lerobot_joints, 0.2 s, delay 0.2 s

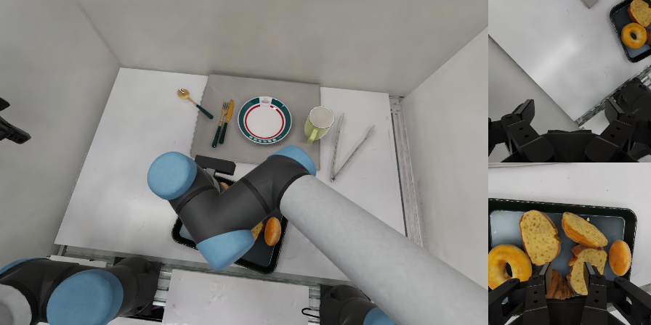R joints -135 -85 117 -114 -100 54, 246 62 146, 2 -22 -97, -15 -96 22, 40. L joints -181 -114 103 -77 -90 40, 306 438 408, -1 -1 -100, -65 -76 1, 85. Camera 151 1 765, 34 4 -94, 12 -99 0
{"right_j1.pos": -135.2, "right_j2.pos": -84.5, "right_j3.pos": 117.1, "right_j4.pos": -114.4, "right_j5.pos": -100.2, "right_j6.pos": 53.9, "right_grip.pos": 47, "left_j1.pos": -180.5, "left_j2.pos": -114.5, "left_j3.pos": 102.5, "left_j4.pos": -77.4, "left_j5.pos": -90.4, "left_j6.pos": 40.0, "left_grip.pos": 100}

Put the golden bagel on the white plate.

{"right_j1.pos": -127.2, "right_j2.pos": -73.9, "right_j3.pos": 109.7, "right_j4.pos": -114.9, "right_j5.pos": -101.7, "right_j6.pos": 56.5, "right_grip.pos": 47, "left_j1.pos": -180.5, "left_j2.pos": -114.5, "left_j3.pos": 102.6, "left_j4.pos": -77.3, "left_j5.pos": -90.4, "left_j6.pos": 40.0, "left_grip.pos": 100}
